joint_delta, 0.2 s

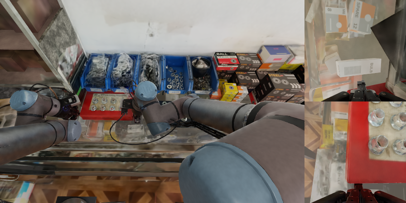R joints 115 -67 117 -155 -83 115, 455 85 22, 17 21 -96, 98 1 18, 0. L joints 90 -79 139 -169 -101 90, 455 389 26, 31 -21 -93, 95 1 32, 0. Camera 77 1 759, 54 0 -84, 1 -100 1

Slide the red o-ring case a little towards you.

R502500499500500502501 L496500503498502496500
